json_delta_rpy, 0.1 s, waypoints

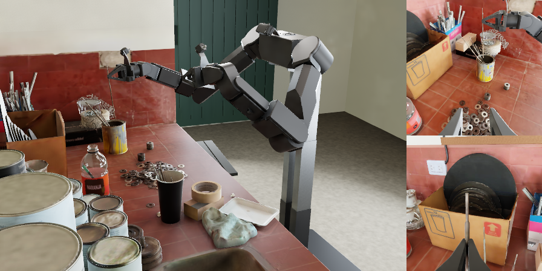R 790 -292 357, 94 34 -7, 34 -94 -5, 3. L 607 163 431, 44 -86 -24, -89 -46 0, 24. Base. Camera 1151 1645 792, -36 -87 -34, -93 38 0

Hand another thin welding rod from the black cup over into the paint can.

{"right": {"position": {"x": 3.5, "y": -9.5, "z": -1.2}, "rotation": {"roll": -0.2, "pitch": 0.0, "yaw": -1.0}, "grip": 0.01}, "left": {"position": {"x": 0.0, "y": -0.2, "z": -0.1}, "rotation": {"roll": -0.1, "pitch": 0.0, "yaw": -0.3}}}
